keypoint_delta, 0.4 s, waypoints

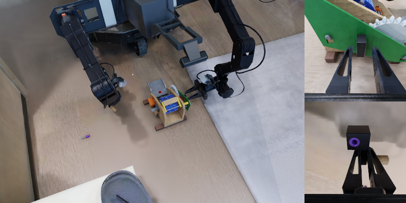R -200 1059 634, 5 100 5, 75 -1 -67, 10. L 185 1033 661, -91 16 -38, -38 1 92, 26. Camera 1129, 0 86 52, 100 0 0

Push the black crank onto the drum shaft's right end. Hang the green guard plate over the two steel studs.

R543493487526501473491498474 L557471522498503506500503497
